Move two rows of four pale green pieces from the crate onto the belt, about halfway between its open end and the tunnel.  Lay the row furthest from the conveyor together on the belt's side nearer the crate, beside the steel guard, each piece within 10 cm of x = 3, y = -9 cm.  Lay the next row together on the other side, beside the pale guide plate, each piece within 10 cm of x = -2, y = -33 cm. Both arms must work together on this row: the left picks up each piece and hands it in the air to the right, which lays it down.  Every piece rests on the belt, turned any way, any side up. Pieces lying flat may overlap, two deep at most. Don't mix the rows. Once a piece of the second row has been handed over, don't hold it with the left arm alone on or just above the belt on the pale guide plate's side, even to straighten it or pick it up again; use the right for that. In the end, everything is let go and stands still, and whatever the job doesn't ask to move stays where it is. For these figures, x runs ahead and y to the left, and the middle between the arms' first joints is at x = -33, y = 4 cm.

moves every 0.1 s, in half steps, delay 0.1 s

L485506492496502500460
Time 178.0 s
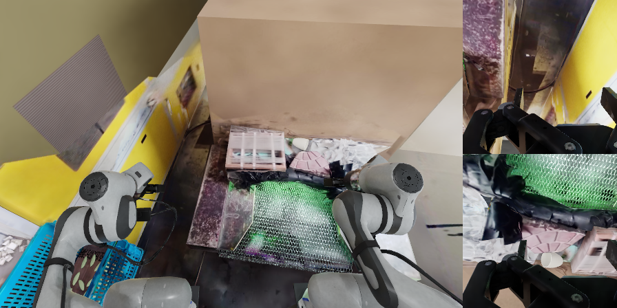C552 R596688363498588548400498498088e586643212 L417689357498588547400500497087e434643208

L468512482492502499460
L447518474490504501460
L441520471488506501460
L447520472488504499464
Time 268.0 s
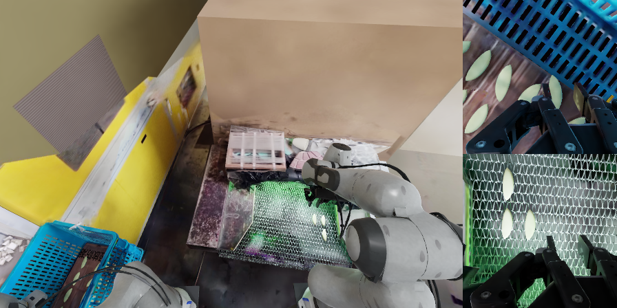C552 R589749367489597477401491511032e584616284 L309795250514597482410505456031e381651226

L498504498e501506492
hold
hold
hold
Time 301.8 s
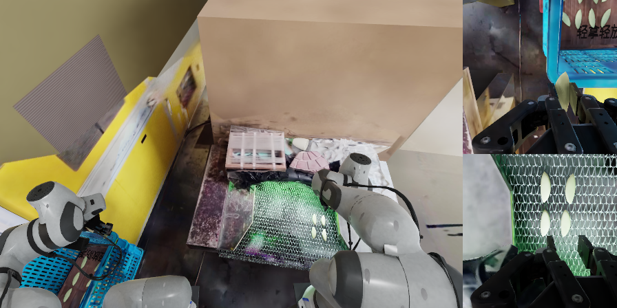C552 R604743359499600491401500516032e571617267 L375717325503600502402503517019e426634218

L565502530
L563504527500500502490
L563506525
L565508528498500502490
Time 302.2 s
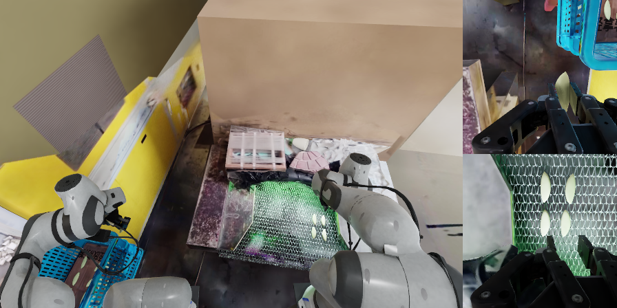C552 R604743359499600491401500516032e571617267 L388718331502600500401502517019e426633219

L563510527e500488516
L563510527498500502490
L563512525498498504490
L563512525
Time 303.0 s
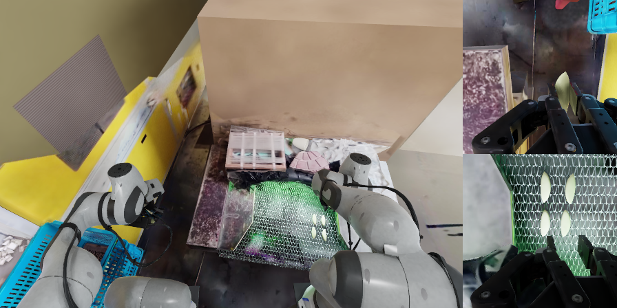C552 R604743359499600491401500516032e571617267 L415724341499600496401500517019e423627228

L564516523496500500490
L563516525
L562516525498500502490
L563518525
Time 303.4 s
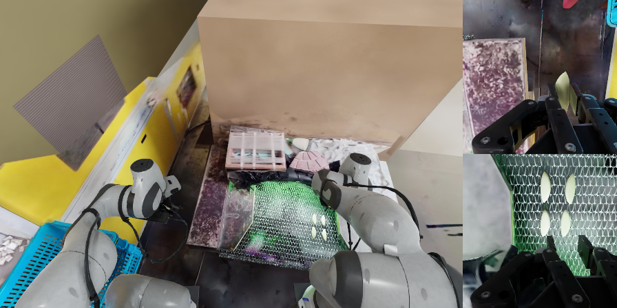C552 R604743359499600491401500516032e571617267 L429728346499600494401500517019e422623237

L563518525496498502490
L563518525
L563518525
L563516525498500500490
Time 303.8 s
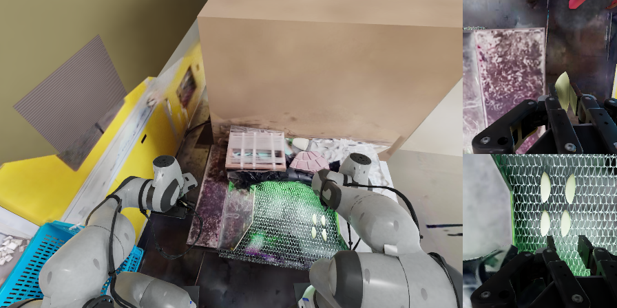C552 R604743359499600491401500516032e571617267 L442732351498600491401500517019e424619248

L562518523
L563518527496500500490
L563518525
L563516525496500502490
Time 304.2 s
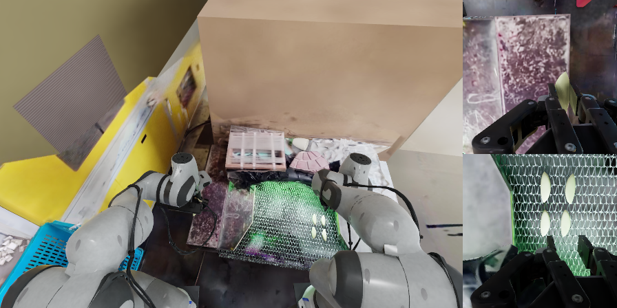C552 R604743359499600491401500516032e571617267 L455736356498599489401500517019e428616260

L563516525
L565518526
L558516523498500500490
L535510512
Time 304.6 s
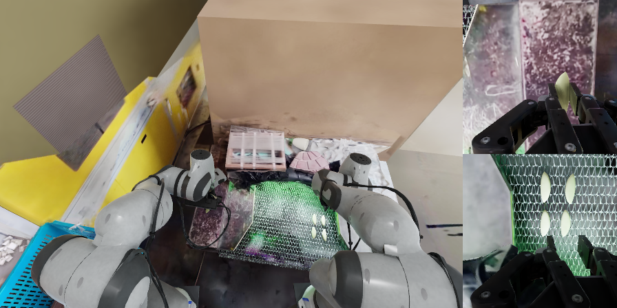C552 R604743359499600491401500516032e571617267 L469740360497599487401499517019e433616271

L529506513
L529504511498500498490
L533506512
L527508511
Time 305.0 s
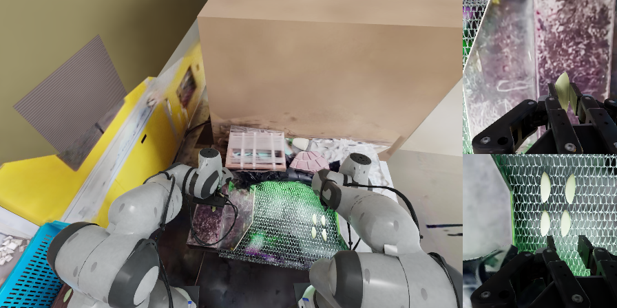C552 R604743359499600491401500516032e571617267 L475742363498599486401500517019e436616277

L519504508
L517502506500500500490
L515502506
L515502508
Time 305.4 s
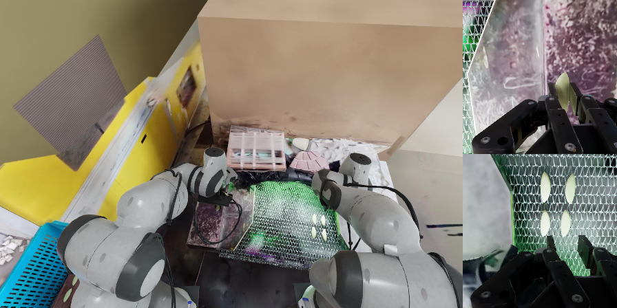C552 R604743359499600491401500516032e571617267 L479744364497599485401500517019e438616280

L513502506
L513502506498500500490
L510500503
L504498502
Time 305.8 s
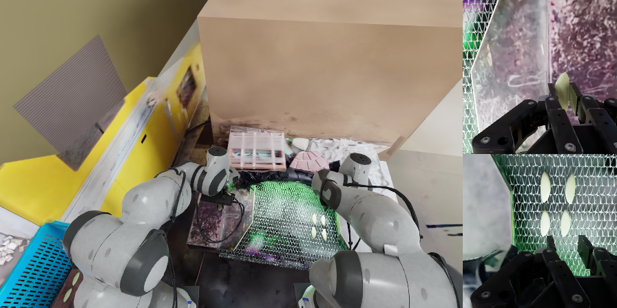C552 R604743359499600491401500516032e571617267 L481745365497599484401500517019e440617282

hold
hold
hold
hold
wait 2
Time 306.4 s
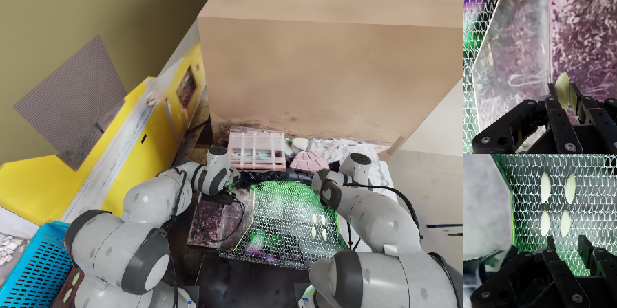C552 R604743359499600491401500516032e571617267 L482744365497599484401500517019e440617283

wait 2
L518506500
L534514500
L556524504
L566528508
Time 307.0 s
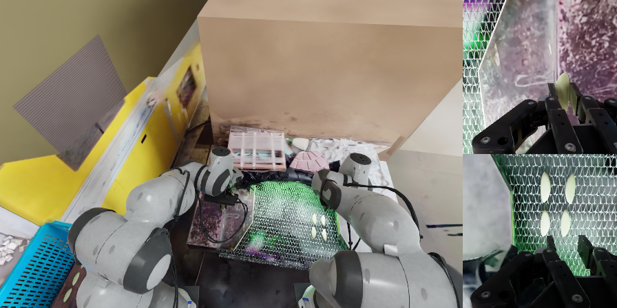C552 R604743359499600491401500516032e571617267 L486746365497599484402500517019e441618284

L556522506
L554522504
L558524505
L562526505
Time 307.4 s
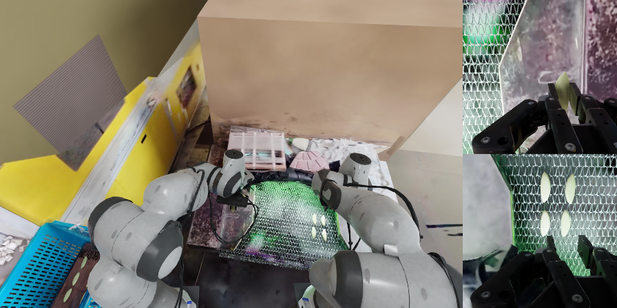C552 R604743359499600491401500516032e571617267 L498751365497599484402500517019e447620291

L562526505
L562524507
L560524505
L562526505
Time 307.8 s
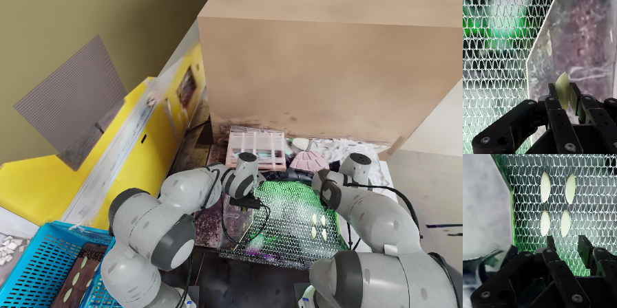C552 R604743359499600491401500516032e571617267 L511756366497599484402500517019e453623297

L560526507
L558524505
L560526505
L562526507
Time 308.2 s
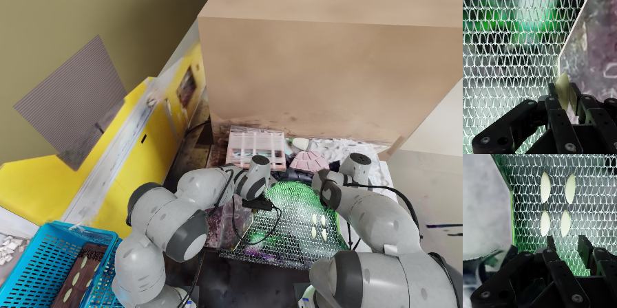C552 R604743359499600491401500516032e571617267 L523761366498599484401500517019e459628303

L560524507
L560526505
L560526505
L558526505
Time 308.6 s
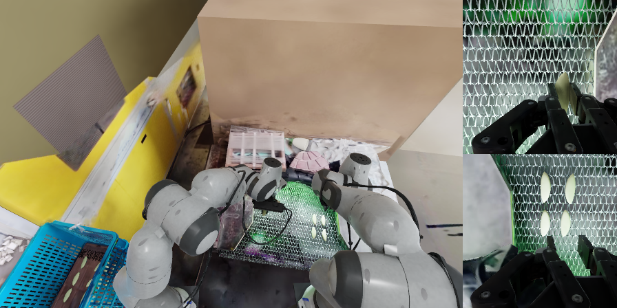C552 R604743359499600491401500516032e571617267 L536766366498599484401501517019e466634308

L552534504
L548540506
L532542506
L520540504
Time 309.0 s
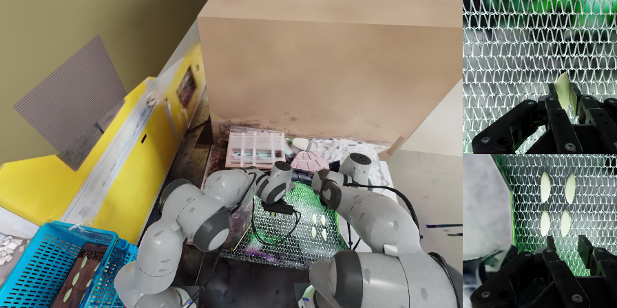C552 R604743359499600491401500516032e571617267 L546773366497599484401500517019e472640312

L504526504
L502518504
L500510504
L500508504
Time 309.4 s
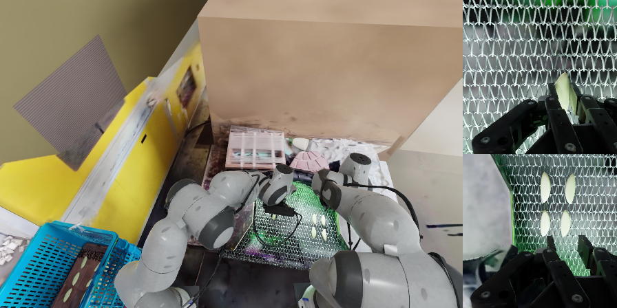C552 R604743359499600491401500516032e571617267 L548778367498599483401500517019e475644314

L500504504502498500514
L502504502502500500512
L500504502502500500512
L500504502502500502506
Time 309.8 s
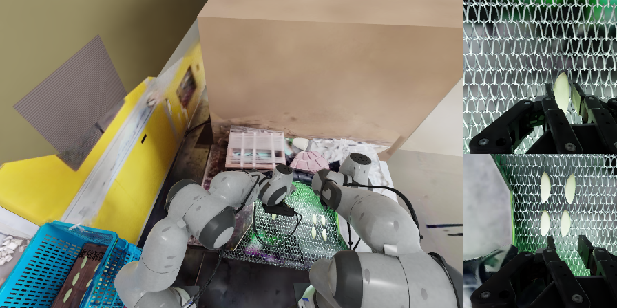C552 R604743359499600491401500516032e571617267 L548778367498599484401501517028e475644314

hold
hold
hold
hold
